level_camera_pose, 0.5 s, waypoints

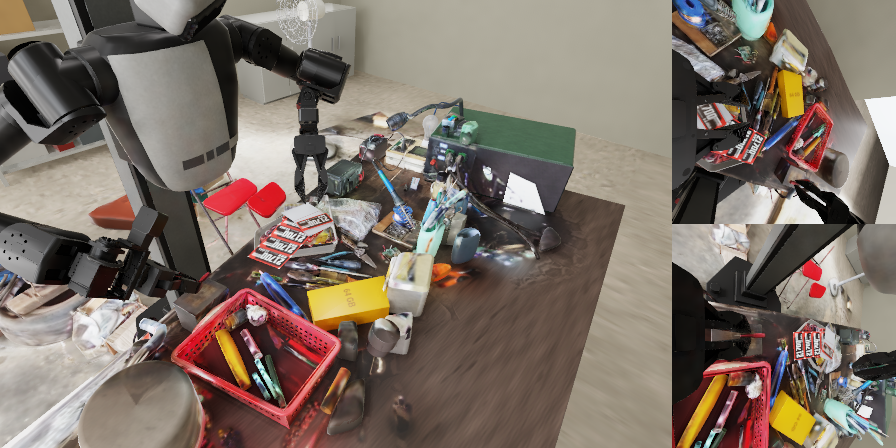R -314 645 609, 35 74 57, 86 -1 -51, 8. L -60 555 822, 4 81 -59, -100 0 -7, 28. Camera 733, 0 61 79, 100 -1 0
R421661402535574557586499449008 L485639456504581441400500493028

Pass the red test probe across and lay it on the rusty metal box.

R418662400533577555586500449000 L485639455503581441400500494028
